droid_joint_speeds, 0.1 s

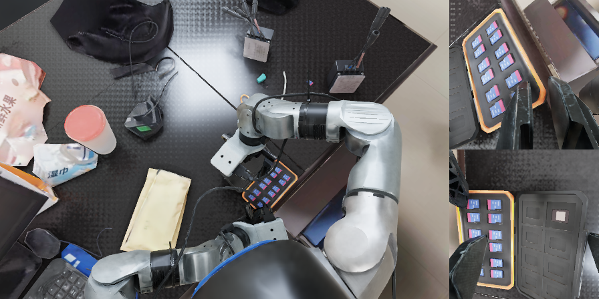R joints -68 -62 75 -3 21 22 69, 241 -137 54, -22 24 -95, 95 25 -16, 82. L joints -63 22 -102 -24 -33 37 19, 138 -128 14, 15 -78 -61, -87 18 -46, 12. Camera 85 13 722, 30 -19 -93, -54 -84 0

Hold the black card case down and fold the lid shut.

[0.03, -0.07, -0.04, -0.08, 0.04, 0.02, -0.03, 0.00, 0.00, 0.01, 0.00, 0.01, 0.01, -0.03, -0.01, 0.86]
